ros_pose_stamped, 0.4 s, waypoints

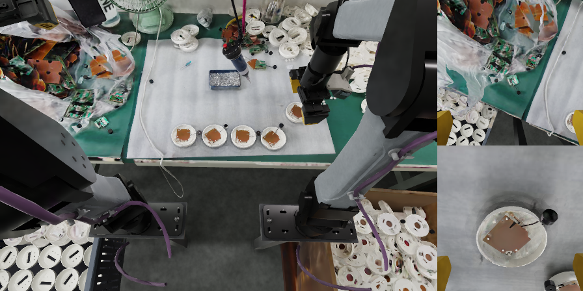R 302 -209 258, -1 0 -100, -99 -14 1, 93. L 237 343 523, 44 18 -88, 40 -92 1, 93. Camera -85 9 768, 45 1 -89, 2 -100 0
right_pose: {position: {x: 0.3017, y: -0.2088, z: 0.2583}, orientation: {x: 0.754, y: -0.657, z: -0.002, w: 0.003}}
right_gripper: {position: 0.0926}
left_pose: {position: {x: 0.2372, y: 0.3429, z: 0.5226}, orientation: {x: -0.948, y: -0.200, z: -0.242, w: 0.044}}
left_gripper: {position: 0.0930}

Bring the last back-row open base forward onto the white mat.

right_pose: {position: {x: 0.3010, y: -0.2090, z: 0.2288}, orientation: {x: 0.751, y: -0.660, z: -0.005, w: 0.006}}
right_gripper: {position: 0.0930}
left_pose: {position: {x: 0.2369, y: 0.3430, z: 0.5226}, orientation: {x: -0.948, y: -0.200, z: -0.243, w: 0.045}}
